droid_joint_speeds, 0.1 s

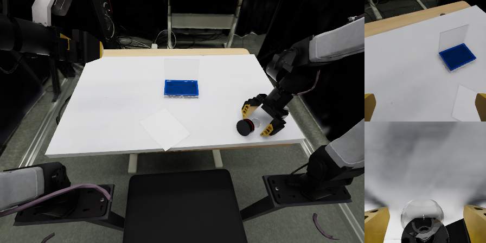R joints 4 95 48 -54 -23 66, 206 -230 19, -21 38 -90, -90 -44 2, 72. L joints 8 62 54 -36 38 18, 307 254 233, 66 -51 -55, -52 -84 17, 94. Camera -100 48 462, 59 -7 -80, -7 -100 3

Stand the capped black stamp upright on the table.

[0.00, 0.00, 0.00, 0.00, 0.00, 0.00, 0.25, 0.00, 0.00, 0.00, 0.00, 0.00, 0.00, 0.00]
